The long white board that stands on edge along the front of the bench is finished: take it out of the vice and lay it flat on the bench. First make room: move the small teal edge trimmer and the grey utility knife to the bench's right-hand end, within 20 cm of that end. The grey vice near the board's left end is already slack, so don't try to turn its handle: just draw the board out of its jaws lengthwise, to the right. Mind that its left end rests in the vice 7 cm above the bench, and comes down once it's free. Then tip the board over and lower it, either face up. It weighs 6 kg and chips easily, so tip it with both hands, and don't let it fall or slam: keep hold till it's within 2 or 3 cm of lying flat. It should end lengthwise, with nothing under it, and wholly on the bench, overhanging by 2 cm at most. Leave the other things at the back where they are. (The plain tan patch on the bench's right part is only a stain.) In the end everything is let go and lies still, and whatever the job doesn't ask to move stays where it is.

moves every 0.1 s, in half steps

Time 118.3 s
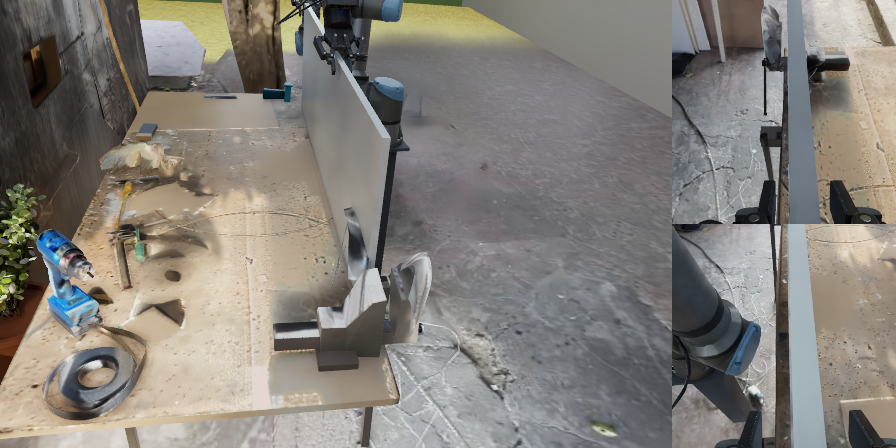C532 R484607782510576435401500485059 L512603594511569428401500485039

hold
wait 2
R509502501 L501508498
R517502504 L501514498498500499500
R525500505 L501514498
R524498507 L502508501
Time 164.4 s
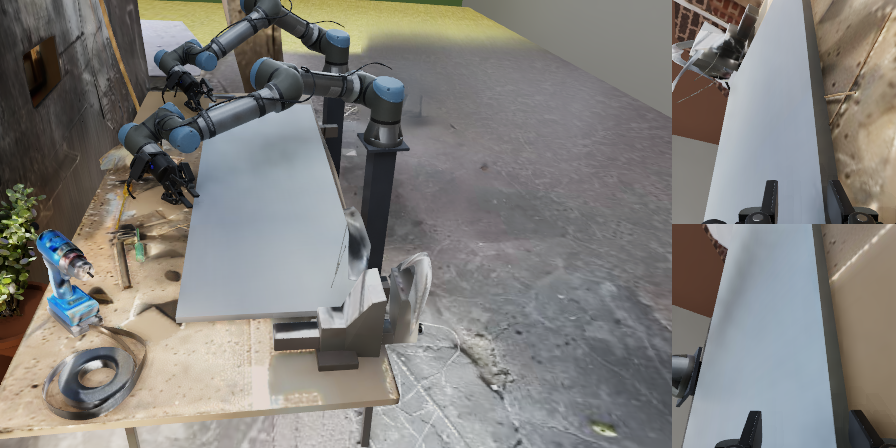C532 R389698768570544444442581491059 L413697579569535437451587494035

R502506501
R502506501 L502504501
R502506501
R502506501
R502506501
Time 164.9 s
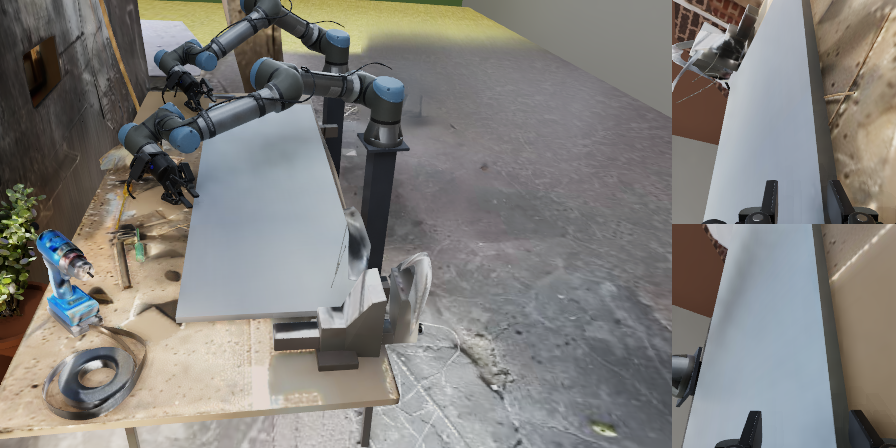C532 R389698768570544444442581491059 L413697579569534436451587494035

R502506501
R497498501 L496494499
R491490499 L488486499
R482472498500500507500 L481468496499500509500
R477456499499500516500 L478456497496500517500
R481428499496500527500 L485428497495500525500
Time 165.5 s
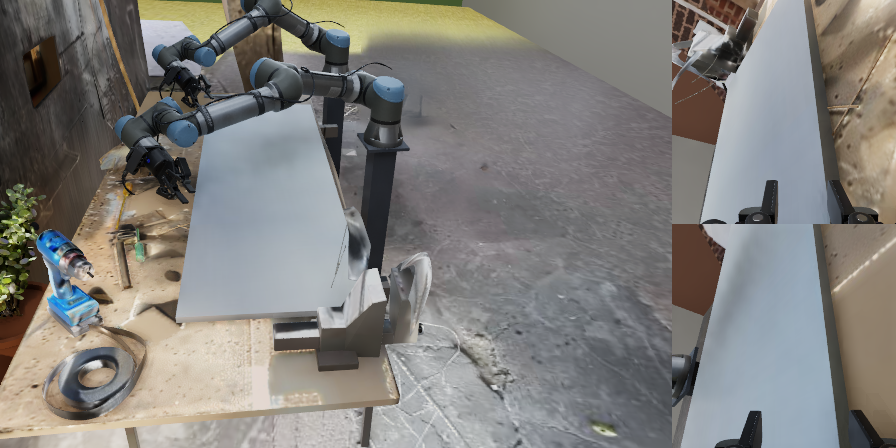C532 R387693767567548444437577491059 L410692579567538436445584493035

R488406499496500531500 L491404499494500530500
R509388501495500533529 L509386501495500533540
R522384503495500533529 L523382501495500533540
R539386507495500528528 L539382503495500528540
R544392506496500524514 L548390504497500525537
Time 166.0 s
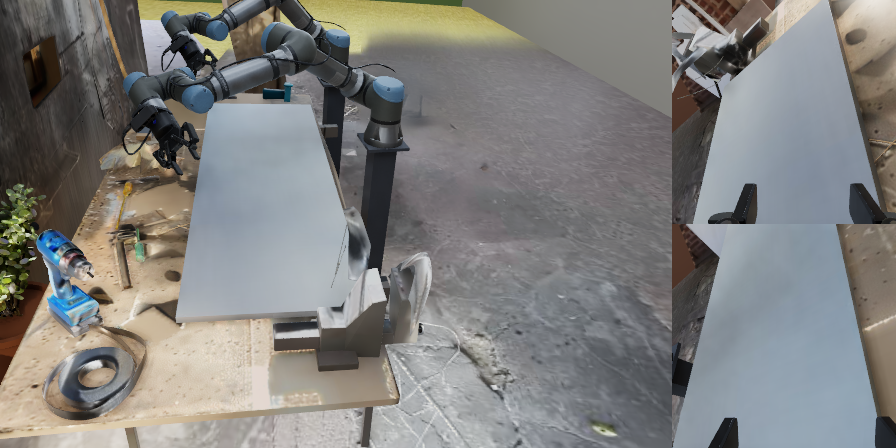C532 R390669768554561442421560488087 L413668580556550434427568490069

R544412506498500518500 L545412504498500518524
R535428505497500515500 L538426504498500513511
R519462504500500507500 L521460502498500506500
R508482503 L511480498
L502496497
